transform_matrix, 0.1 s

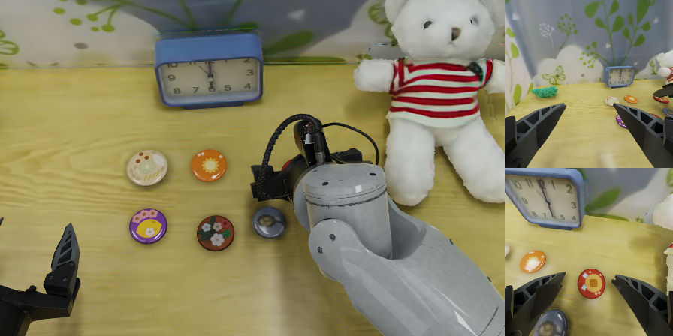R 470 -114 35, 63 11 -76, 18 -98 0, 79. L 354 203 116, 95 -14 -28, -14 -99 0, 79. Camera 95 -46 792, 44 -1 -90, -2 -100 0
right matrix: 0.752 0.176 0.635 0.470 0.134 -0.984 0.114 -0.114 0.645 -0.001 -0.764 0.035; gripper: 0.079
left matrix: 0.279 -0.141 0.950 0.354 -0.040 -0.990 -0.136 0.203 0.960 0.000 -0.281 0.116; gripper: 0.079

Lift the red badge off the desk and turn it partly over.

right matrix: 0.753 0.175 0.634 0.471 0.136 -0.984 0.111 -0.115 0.644 0.002 -0.765 0.034
